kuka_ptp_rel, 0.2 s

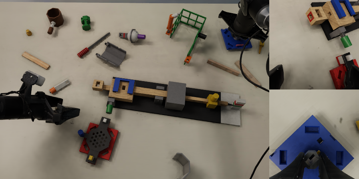R joints -1 139 -113 -15 54 47, 538 -351 37, 26 -23 -94, -66 -75 0, 22. L joints 19 102 -30 -76 55 112, 264 207 58, 28 -72 -64, -54 -66 51, 91. Camera -4 23 705, 44 -2 -90, -1 -100 1

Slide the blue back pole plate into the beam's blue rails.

R: PTP_REL {A1 0.01, A2 -0.32, A3 -0.43, A4 0.08, A5 0.81, A6 -0.01}
R: GRIP(0.0)
L: GRIP(89.8)
